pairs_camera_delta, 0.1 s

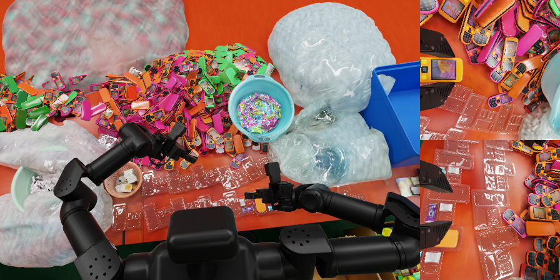R 183 234 1142, -38 16 91, 91 -9 39, 52. L -84 74 1215, 46 24 86, 64 58 -50, 44. Camera 1261, -2 -40 -92

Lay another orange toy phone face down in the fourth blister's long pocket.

R: position x=-23 y=-25 z=-19 rotation rx=+5.4 ry=-11.9 rz=+3.4 grip=+5 | L: position x=+8 y=-2 z=-32 rotation rx=-3.0 ry=+15.1 rz=-4.5 grip=-44
